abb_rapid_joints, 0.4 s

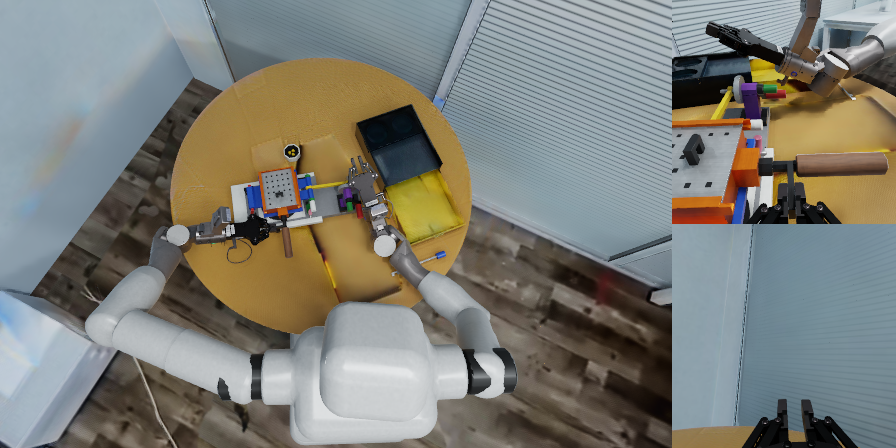R joints 24 17 -54 -72 8 -35 -33, 565 -20 202, 84 31 46, 31 -95 7, 13. L joints -80 68 124 -77 -79 -38 -62, 396 228 112, 14 -96 -24, -99 -15 0, 6. Camera 38 52 1227, 31 -1 -95, -2 -100 0
T_ROB_R: MoveAbsJ [24.4,16.6,-53.6,-71.9,8.2,-35.3,-33.1], vmax, fine, tool0;
T_ROB_R: g_MoveTo 13.1;
T_ROB_L: MoveAbsJ [-80.3,67.8,124.4,-77.2,-79.0,-38.4,-61.9], vmax, fine, tool0;
T_ROB_L: g_MoveTo 5.8;

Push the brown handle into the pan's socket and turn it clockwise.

T_ROB_R: g_MoveTo 12.9;
T_ROB_L: MoveAbsJ [-89.5,73.0,124.9,-86.5,-66.5,-24.6,-55.3], vmax, fine, tool0;
T_ROB_L: g_MoveTo 0.0;
